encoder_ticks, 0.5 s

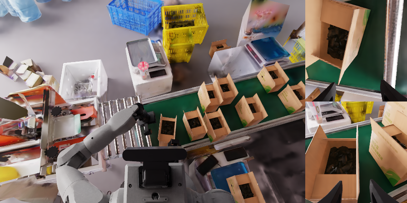R joints 32 -17 25 126 -16 -20 -41, 380 -126 213, 90 -13 -42, -14 -99 0, 35. L joints 36 36 -54 -108 -35 -28 81, 484 18 256, 2 -33 -94, -13 93 -33, 55. Camera 23 3 1418, 47 0 -88, -1 -100 -1
2407,1860,2337,3484,1868,1817,1576,35,2455,2454,1431,819,1651,1733,2975,55

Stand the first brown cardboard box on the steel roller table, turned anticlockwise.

2407,1860,2337,3484,1868,1816,1576,35,2593,2398,1282,878,1667,1651,3017,51
